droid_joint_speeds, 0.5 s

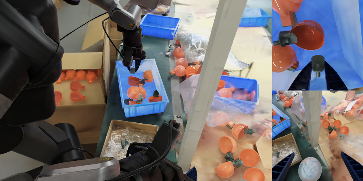R joints 47 -37 -46 -125 75 -59 33, 241 -405 259, 74 33 -59, 41 -91 0, 102. L joints -73 46 -87 -66 -93 -60 -1, 440 209 60, 0 0 -100, -79 61 0, 25. Camera 14 -645 774, 34 66 -67, 89 -46 0

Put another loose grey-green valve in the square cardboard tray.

[0.00, 0.00, 0.00, 0.00, 0.00, 0.00, 0.00, 0.00, -0.11, 0.45, 0.18, -0.77, 0.11, 0.03, -0.41, 1.00]
